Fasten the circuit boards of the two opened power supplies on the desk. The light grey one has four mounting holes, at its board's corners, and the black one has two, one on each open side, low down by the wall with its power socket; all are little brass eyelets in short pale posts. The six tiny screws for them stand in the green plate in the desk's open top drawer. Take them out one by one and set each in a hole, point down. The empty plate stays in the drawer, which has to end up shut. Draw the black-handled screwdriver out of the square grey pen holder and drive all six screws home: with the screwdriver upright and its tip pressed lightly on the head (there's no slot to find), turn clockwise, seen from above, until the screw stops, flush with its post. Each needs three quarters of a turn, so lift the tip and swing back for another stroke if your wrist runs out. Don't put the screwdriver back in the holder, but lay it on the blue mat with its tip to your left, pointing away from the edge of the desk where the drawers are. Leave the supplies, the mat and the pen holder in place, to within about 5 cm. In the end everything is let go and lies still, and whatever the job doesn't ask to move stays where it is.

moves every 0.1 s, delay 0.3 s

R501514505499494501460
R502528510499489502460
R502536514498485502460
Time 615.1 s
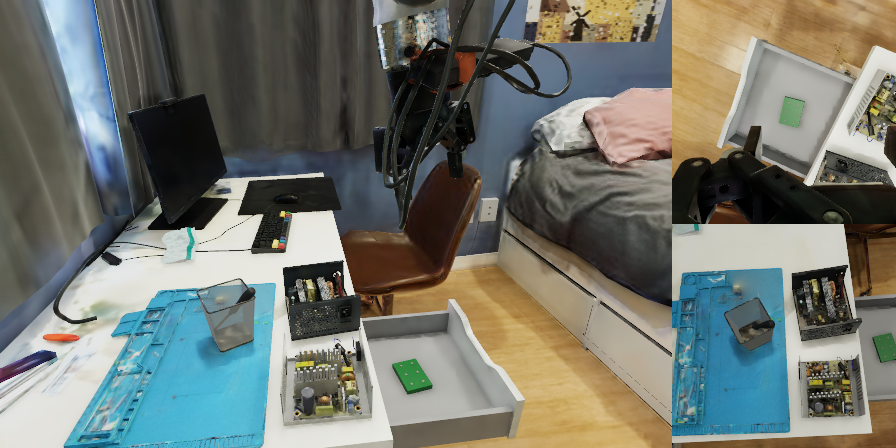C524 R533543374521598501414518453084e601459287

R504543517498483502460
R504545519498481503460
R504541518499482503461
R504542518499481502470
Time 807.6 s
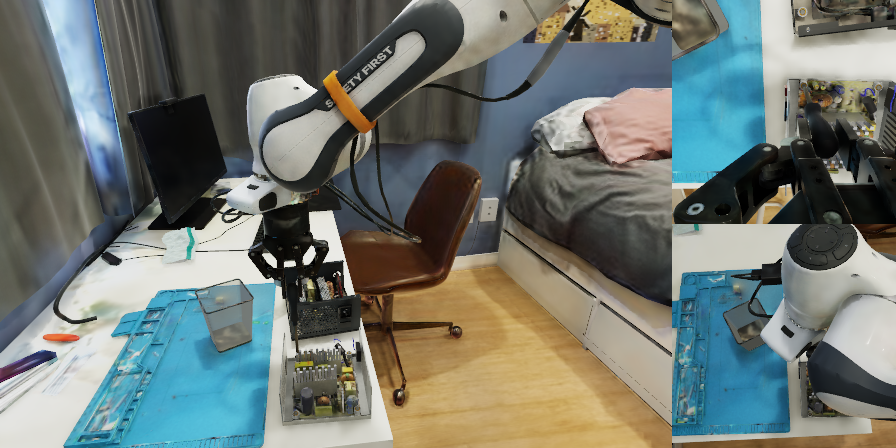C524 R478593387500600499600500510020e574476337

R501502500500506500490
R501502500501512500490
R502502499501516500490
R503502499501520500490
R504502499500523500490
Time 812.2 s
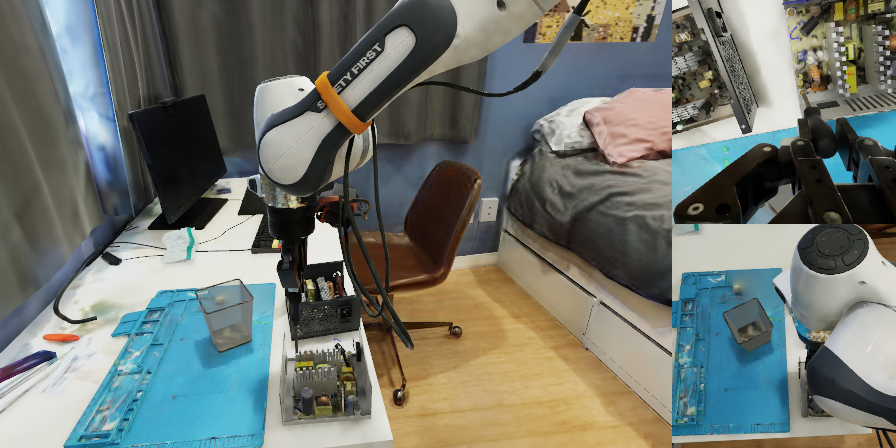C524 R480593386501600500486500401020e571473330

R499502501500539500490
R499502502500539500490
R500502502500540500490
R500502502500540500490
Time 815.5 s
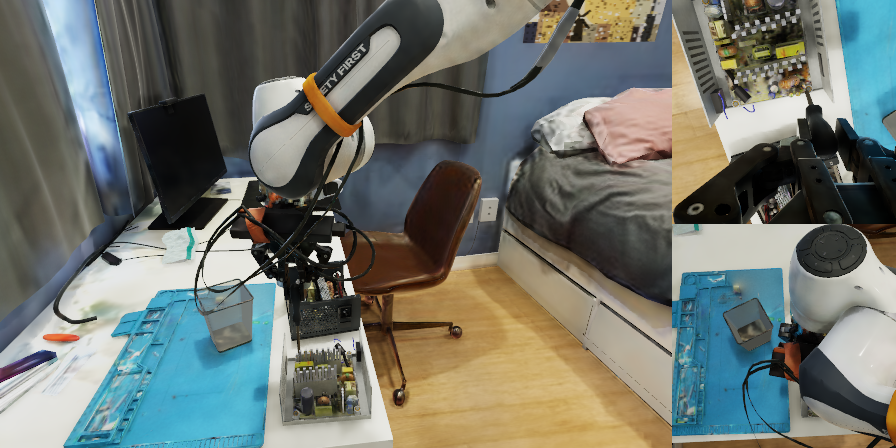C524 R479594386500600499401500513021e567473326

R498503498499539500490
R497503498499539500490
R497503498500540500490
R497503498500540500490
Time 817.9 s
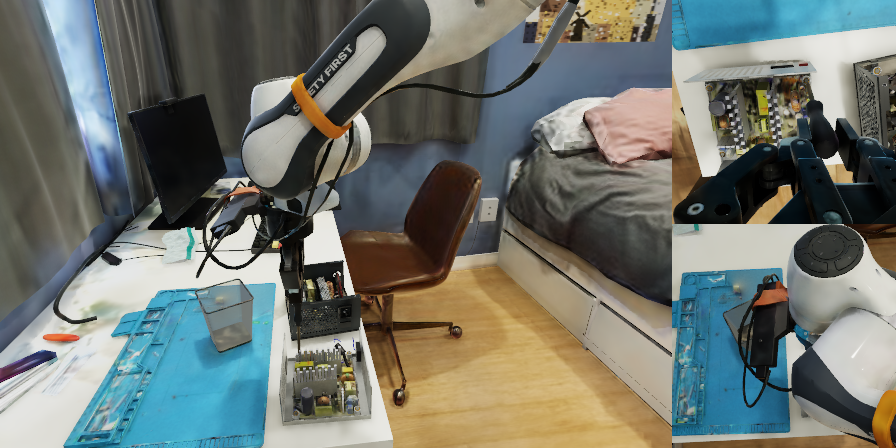C524 R480594386501600499501501600021e564473322

R493436499501493502490
R493419498501485503490
R495433502502482503490
R498455505502483503490
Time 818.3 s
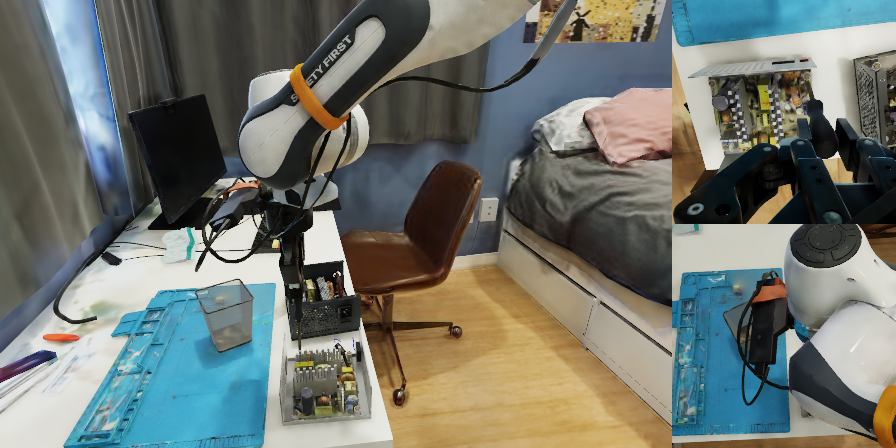C524 R480590387502600498501502600021e565472322

R500479508502485502490
R501493510501487501490
R500496512501488501490
R499496513502488501490
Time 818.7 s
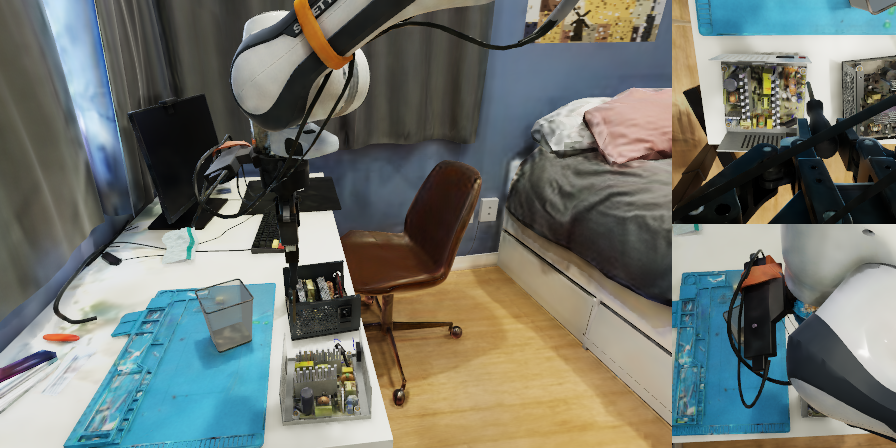C524 R479574387501600498489502599021e570469319

R498494512502489502490
R496492510502468502490
R494491509501447503490
R493491507501431503490
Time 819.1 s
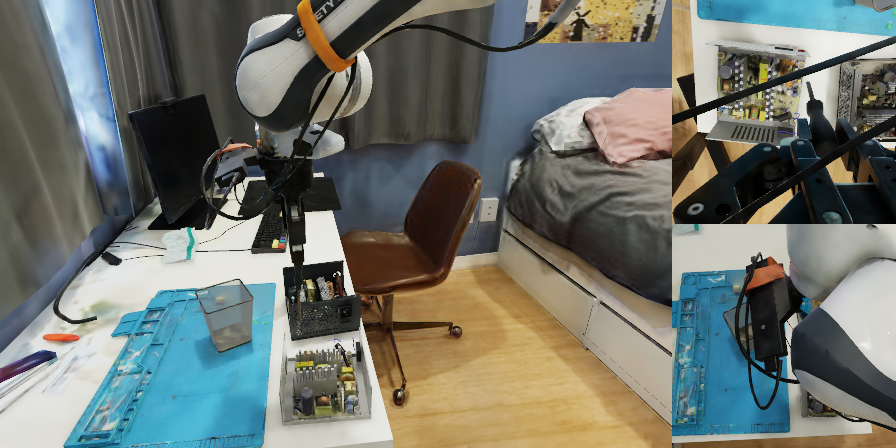C524 R481575388502600498481502598021e570469320

R492490506501423503490
R491490506501420503490
R491490506501421504490
R491490506501441504490
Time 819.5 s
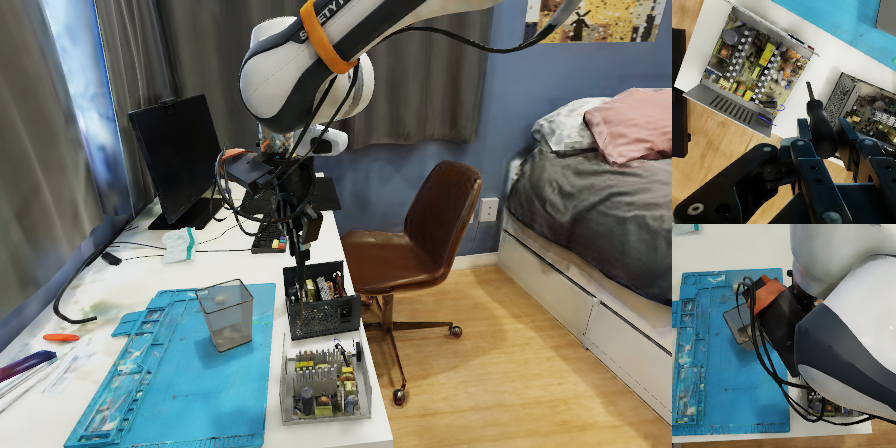C524 R482576390503600498437503578021e570469321

R491490506502440504490
R491490506502434504490
R491490506502425504490
R491490507502421504490
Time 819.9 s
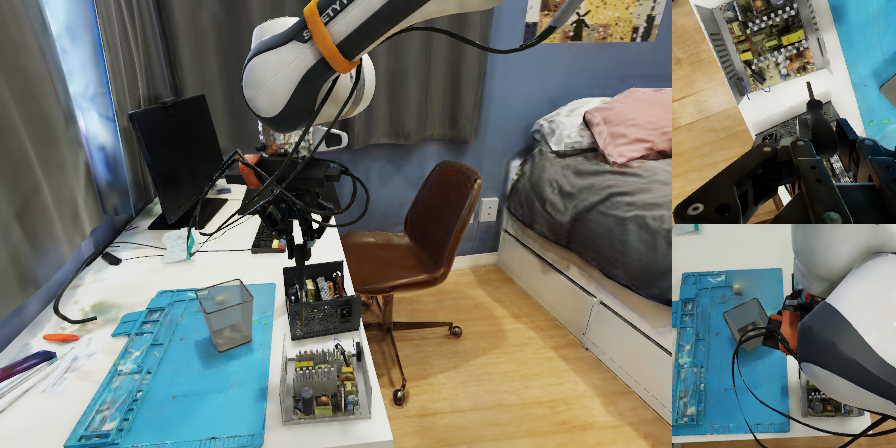C524 R482576389503600497402503519021e571470322

R491490507502442504490
R491490507503464504490
R491490507503481503490
R490490507503489503490
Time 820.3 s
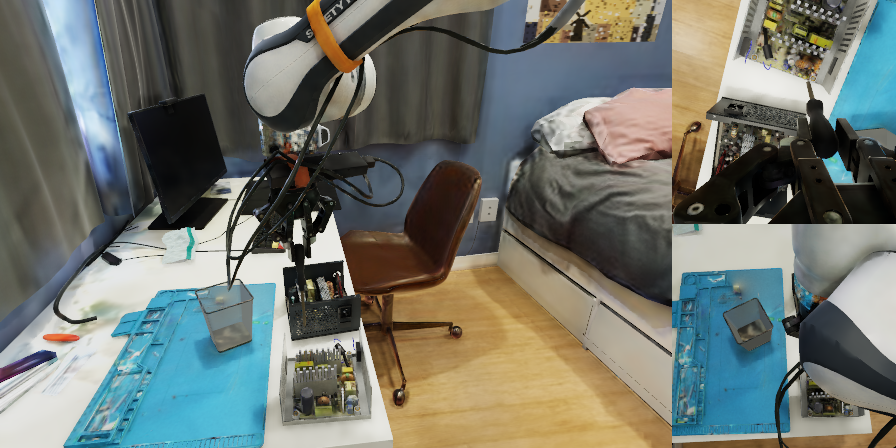C524 R482576389503600497412501453021e572470323

R490490506503493503490
R490490507503495503490
R492492506503496503490
R494494505502498502490
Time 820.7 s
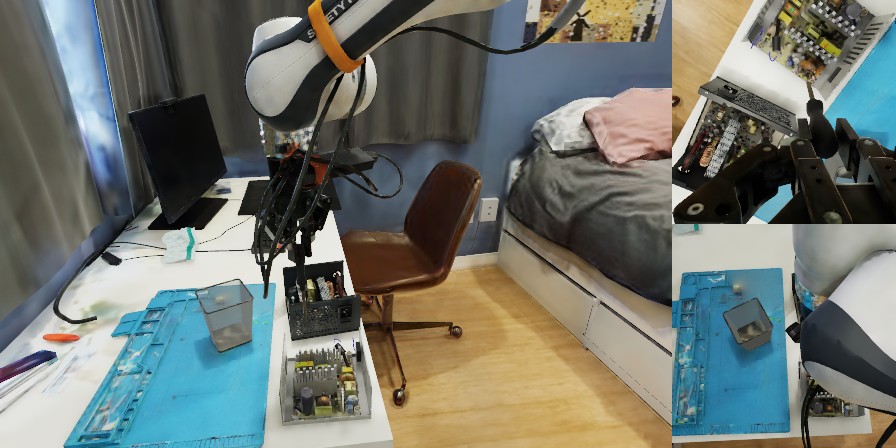C524 R482575389503600497423500436021e572470323

R497497502
hold
hold
hold
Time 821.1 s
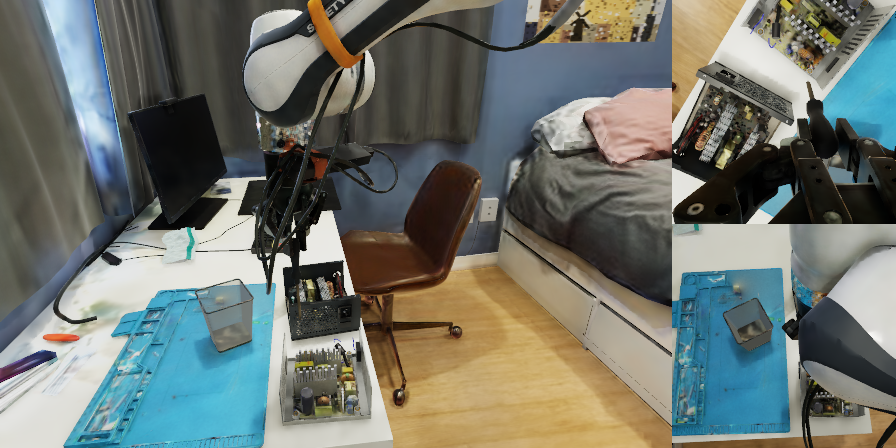C524 R480573391500600500426500433021e572470324

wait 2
R499501498500493500490
R498502497500486500490
R497503496500481500490
R496505496500479500490
R496509496500481500490
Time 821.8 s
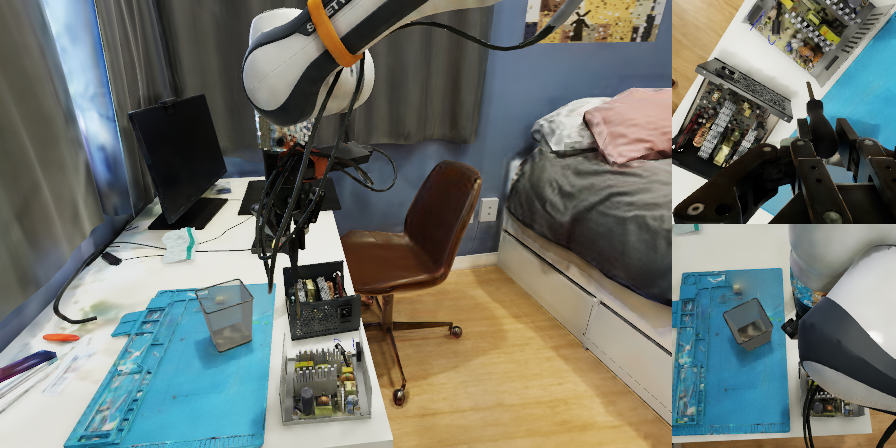C524 R479573391500600500428500431021e572470324

R495513496500484500490
R497522497500492500490
R499530498499498500490
R501534499499502500490
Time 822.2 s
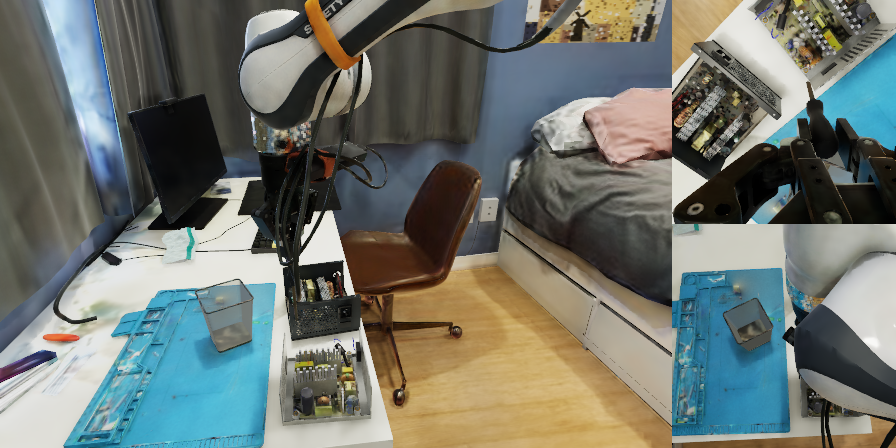C524 R478574389500600500443500418021e572470324

R502533499500503500490
R502528499500504500490
R502522499500505500490
R502516499500505500490
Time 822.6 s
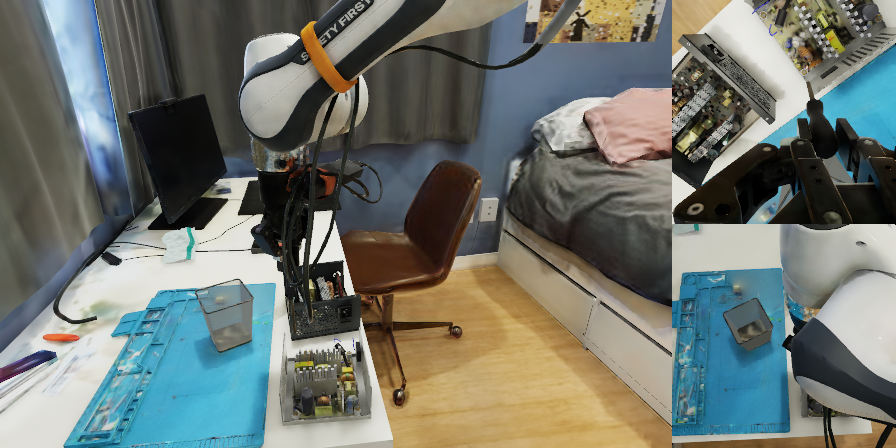C524 R477582389500600500446500416021e570472326

R502510500501505500490
R502509500501506500490
R503509499501507499490
R503511499501508499490
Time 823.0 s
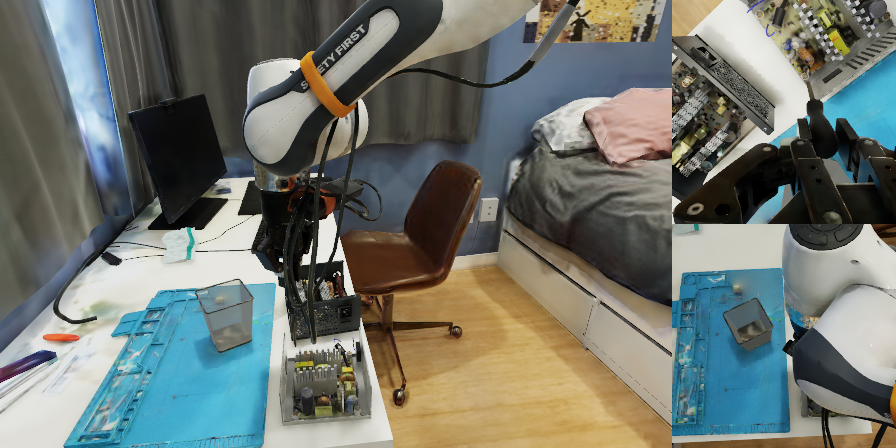C524 R477588389499600499445499416021e568473328

R503509499501507499490
R503509499501507499490
R503509499501508499490
R503507499501507500490
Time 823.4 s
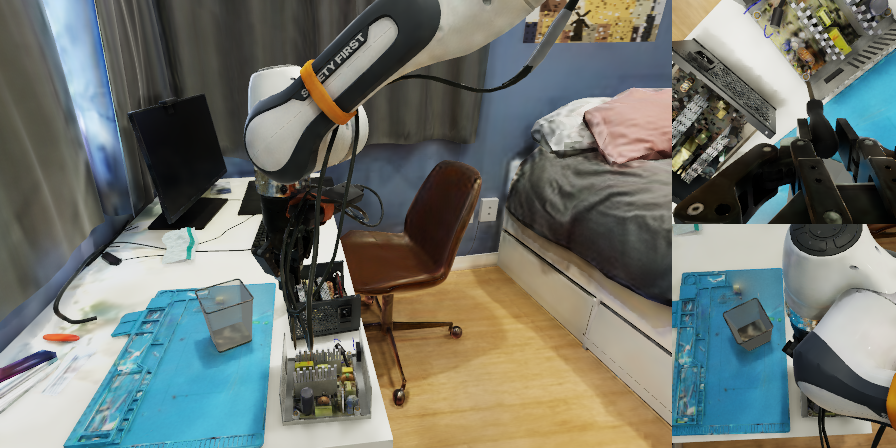C524 R477590389499600499442499418021e568474329

R503505499501505500490
R503503499500504499490
R503502499500504499490
R502502499500504499490
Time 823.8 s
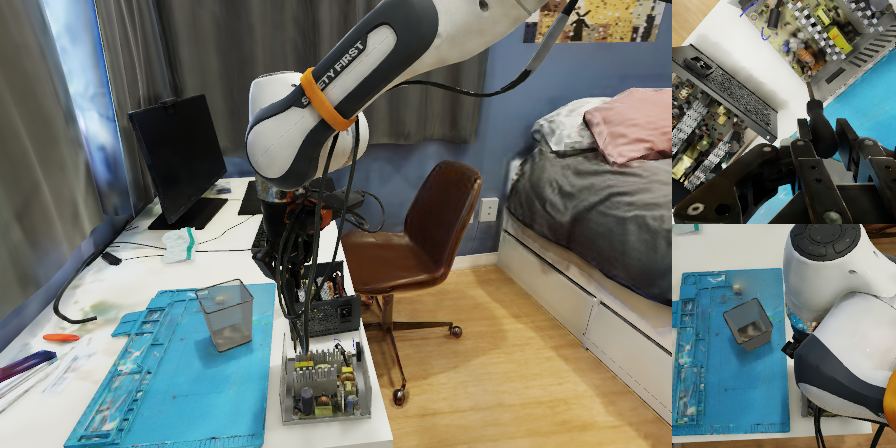C524 R477592389499600499439499421021e567474329

R502502499500504499490
R502502498
R501502497
R501501497
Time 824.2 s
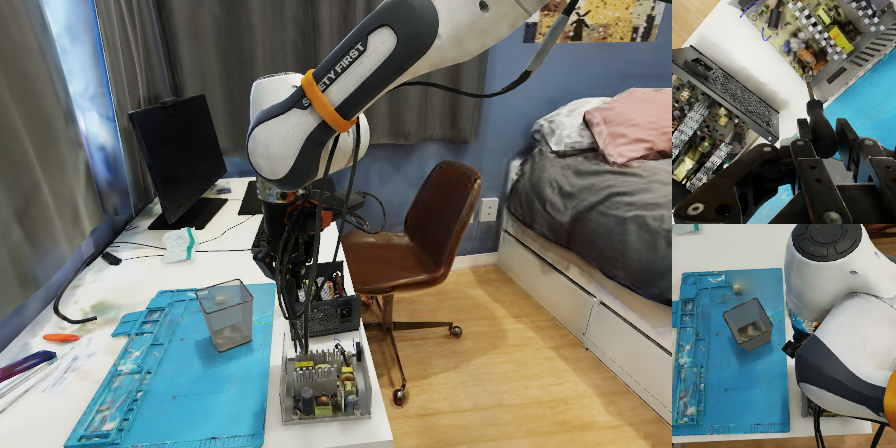C524 R477592389499600499438499422021e567474329

R500500498
hold
hold
hold
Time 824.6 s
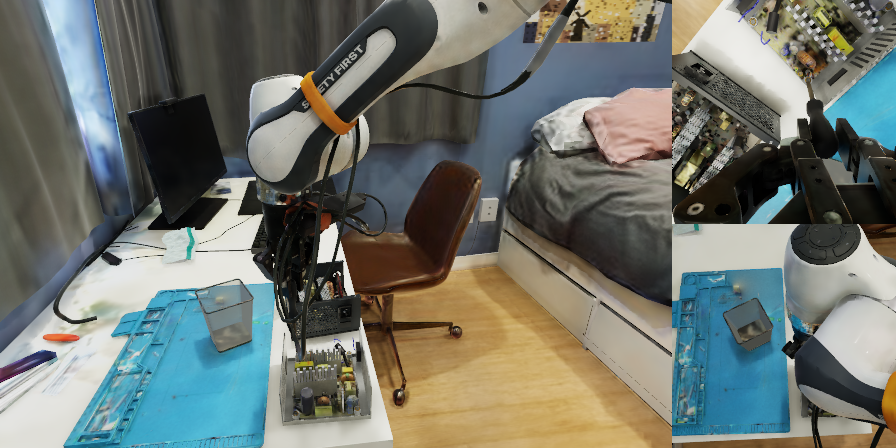C524 R478593389500600500436500423021e567475329

hold
R500500500500502500490
hold
hold
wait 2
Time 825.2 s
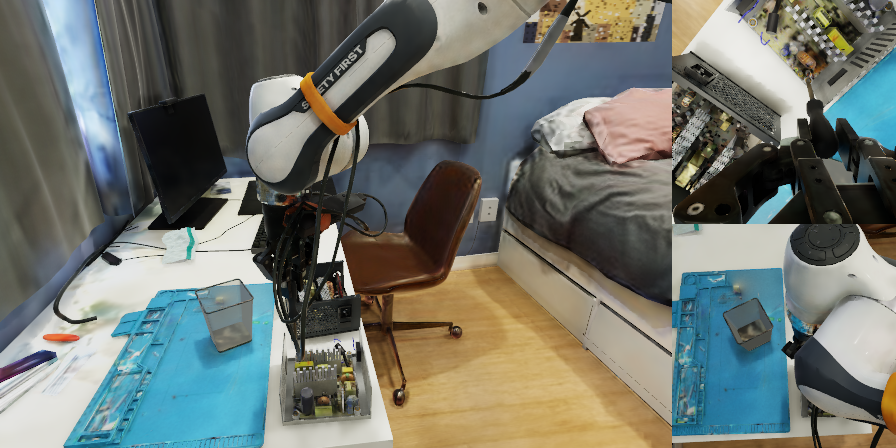C524 R478593389500600500436500424021e567475329

R500501499500501500490
R500501500500502500490
R500501500
hold
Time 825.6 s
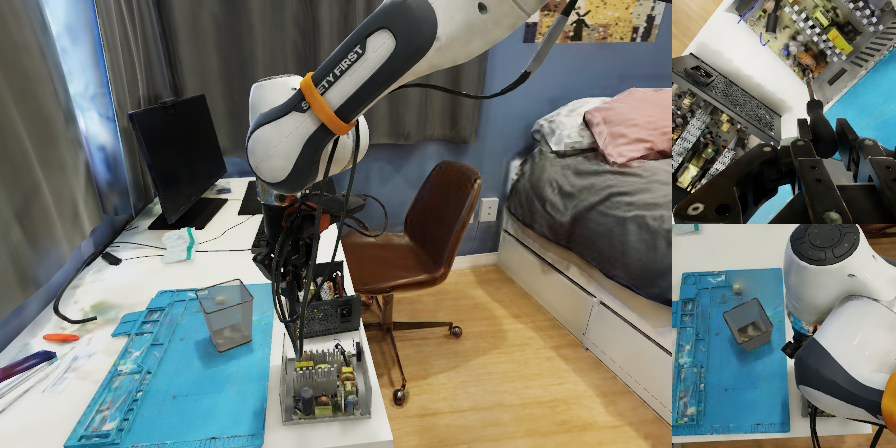C524 R478593389500600500435500424021e567475329

hold
hold
R500502500500502500490
R500502500500503500490
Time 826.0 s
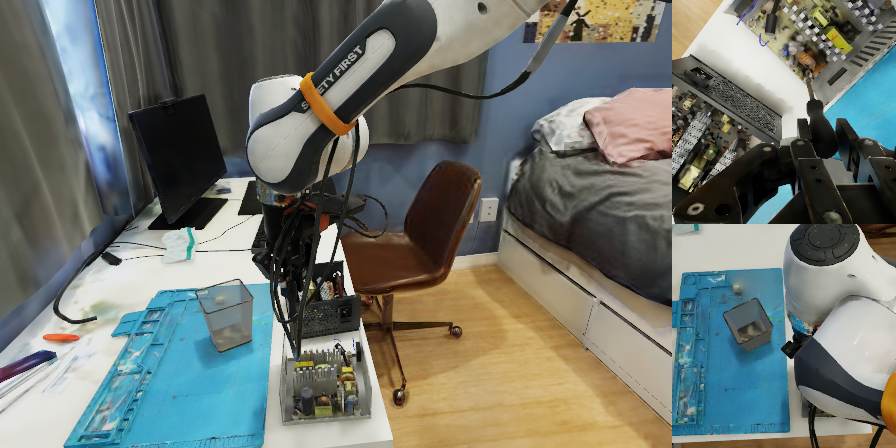C524 R478593389500600500434500425021e567475329

hold
hold
hold
hold
hold
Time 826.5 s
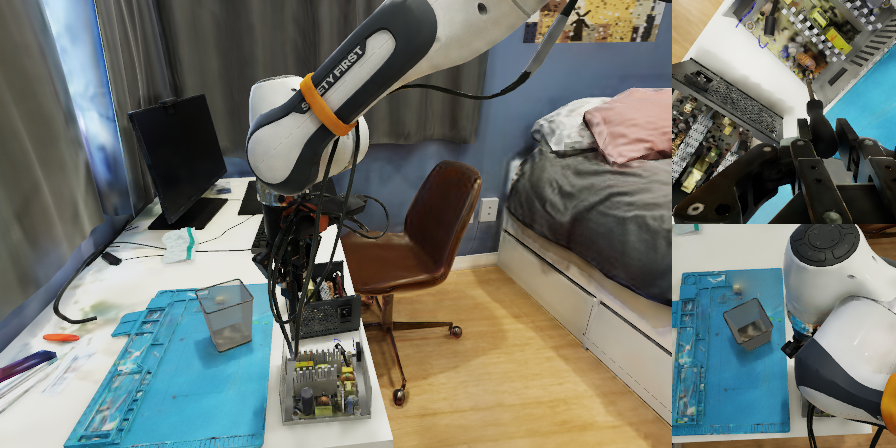C524 R478593389500600500432500427021e567475329

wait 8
R500502500500501501490
R500503500500502500490
R500503499
R501502499
R501502499
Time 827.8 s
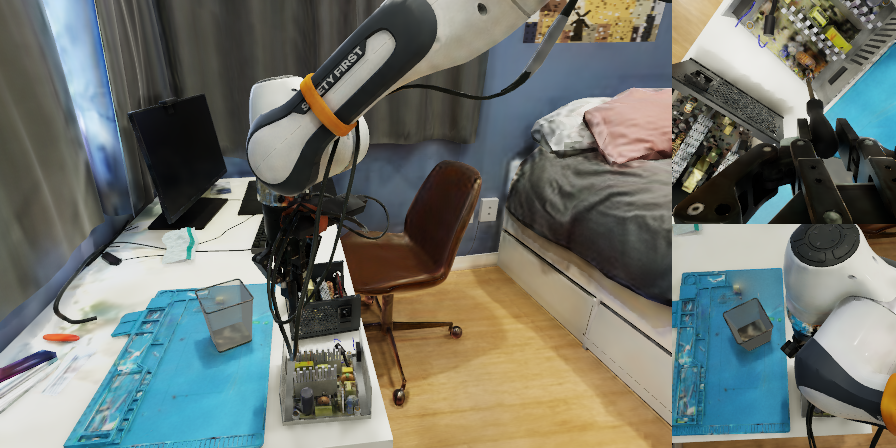C524 R478593389500600500431500427021e567475329

R501502499
R501502499
R501502499
R501502499
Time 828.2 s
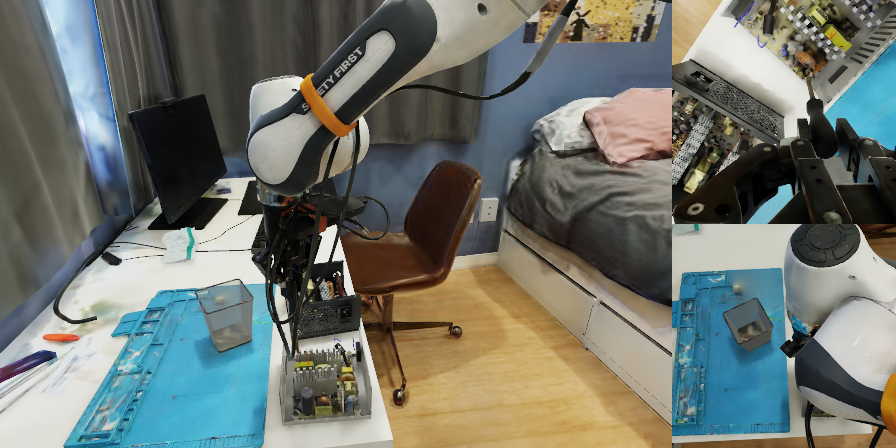C524 R478593389500600500430500428021e567475328

R501502499
R501502498500503500490
R501503498500507500490
R502503498500512500490
R503503497500516500490
R504503496499520500490
R505503494499523500490
R505503493499525499490
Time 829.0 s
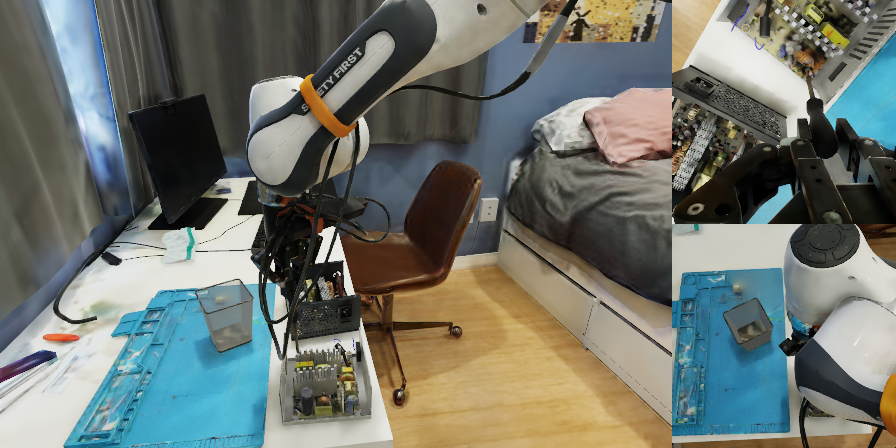C524 R478593389500600501425500434021e566475328

R505502492499525499490
R505502492499525499490
R505502491499526500490
R505502491499526500490
